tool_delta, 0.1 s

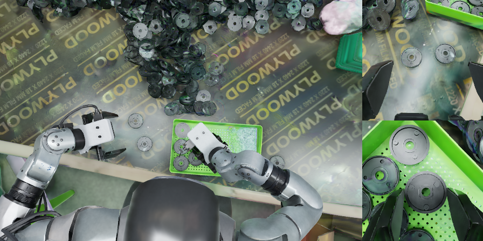R 68 845 30, -32 87 38, 76 0 65, 42. L -146 775 47, 69 71 17, 24 0 -97, 81. Camera 878, 2 99 10, 100 -2 0

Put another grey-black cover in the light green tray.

R496501507500500500486 L500500500500500500501
